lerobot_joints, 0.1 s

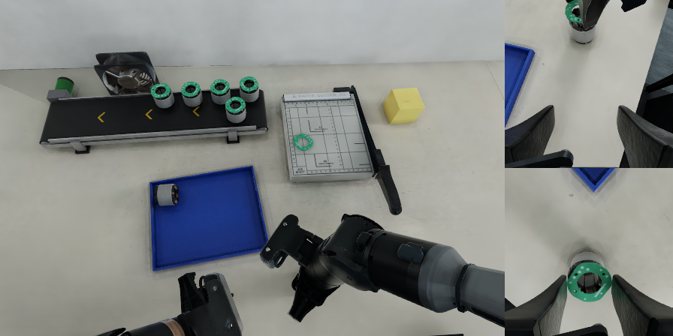R joints 51 93 -43 1 41 -2, 165 -98 26, 2 3 -100, 78 -62 0, 43. L joints -69 81 -19 1 -3 0, 100 39 41, 20 -54 -82, -93 -36 1, 62. Camera 89 9 589, 46 -2 -89, -4 -100 0
{"right_j1.pos": 50.9, "right_j2.pos": 93.1, "right_j3.pos": -43.2, "right_j4.pos": 0.7, "right_j5.pos": 41.2, "right_j6.pos": -2.0, "right_grip.pos": 43, "left_j1.pos": -69.5, "left_j2.pos": 81.5, "left_j3.pos": -19.0, "left_j4.pos": 0.5, "left_j5.pos": -3.3, "left_j6.pos": -0.3, "left_grip.pos": 62}

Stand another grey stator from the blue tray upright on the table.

{"right_j1.pos": 51.0, "right_j2.pos": 93.9, "right_j3.pos": -43.0, "right_j4.pos": 0.8, "right_j5.pos": 41.0, "right_j6.pos": -1.4, "right_grip.pos": 36, "left_j1.pos": -69.5, "left_j2.pos": 81.5, "left_j3.pos": -19.0, "left_j4.pos": 0.5, "left_j5.pos": -3.3, "left_j6.pos": -0.3, "left_grip.pos": 63}
